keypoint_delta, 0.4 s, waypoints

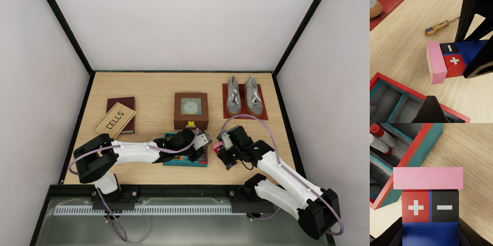R 182 863 342, -31 90 30, 84 11 53, 42. L 97 842 360, 76 59 28, 39 -6 -92, 0. Camera 961, 1 86 50, 100 -1 0

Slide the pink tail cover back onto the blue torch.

R500501500534504525463494480 L507522491499500505499498506
